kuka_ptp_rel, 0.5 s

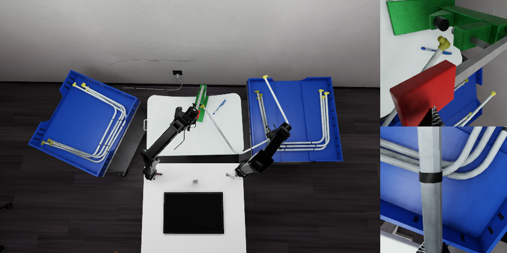R joints -44 95 67 -58 -1 20, 215 -519 150, 3 -5 -100, -91 -42 -1, 13. L joints -45 103 113 -61 -7 -112, 357 -15 330, 44 -33 -84, 81 -25 52, 0. Camera 6 3 1712, 20 1 -98, -3 -100 -2

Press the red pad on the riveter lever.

R: PTP_REL {A1 1.99, A2 1.47, A3 -1.88, A4 3.33, A5 0.07, A6 1.92}
R: GRIP(0.0)
L: PTP_REL {A1 0.02, A2 0.04, A3 0.02, A4 -0.02, A5 -0.01, A6 0.05}
